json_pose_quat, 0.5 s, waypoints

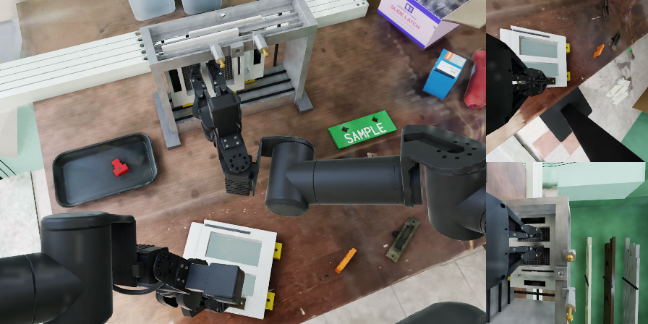R 671 -56 171, 100 -3 -1, -3 -100 1, 16. L 255 52 39, -23 -39 -89, -86 51 0, 5. Camera 155 50 783, 42 -15 -89, -34 -94 0
{"right": {"position": [0.671, -0.056, 0.171], "rotation": [0.014, 0.709, -0.009, 0.705], "gripper": 0.016}, "left": {"position": [0.255, 0.052, 0.039], "rotation": [0.202, 0.479, -0.846, 0.115], "gripper": 0.005}}

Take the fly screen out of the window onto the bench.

{"right": {"position": [0.671, -0.058, 0.173], "rotation": [0.013, 0.707, -0.011, 0.707], "gripper": 0.000}}
